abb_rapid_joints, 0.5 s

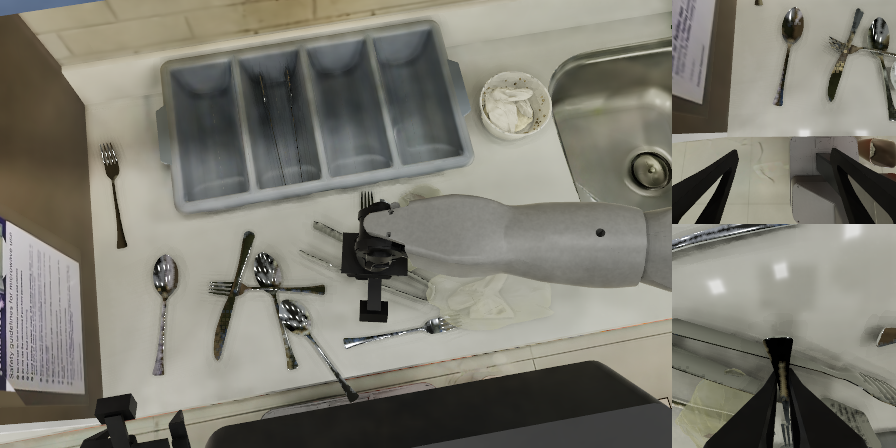R joints -49 -42 90 110 40 4 77, 381 -62 23, -1 -1 -100, 21 98 -1, 11. L joints -59 -8 20 -145 -10 48 28, 186 303 110, 57 -1 -82, 1 -100 1, 89. Camera 177 33 991, 29 -5 -96, -16 -99 0
T_ROB_R: MoveAbsJ [-49.3,-41.9,89.6,110.1,39.7,4.5,76.7], vmax, fine, tool0;
T_ROB_R: g_MoveTo 11.0;
T_ROB_L: MoveAbsJ [-59.0,-8.3,19.5,-145.1,-10.2,48.3,28.3], vmax, fine, tool0;
T_ROB_L: g_MoveTo 89.4;

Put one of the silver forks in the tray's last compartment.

T_ROB_R: MoveAbsJ [-49.9,-42.6,89.7,116.7,39.5,1.0,80.6], vmax, fine, tool0;
T_ROB_R: g_MoveTo 0.0;
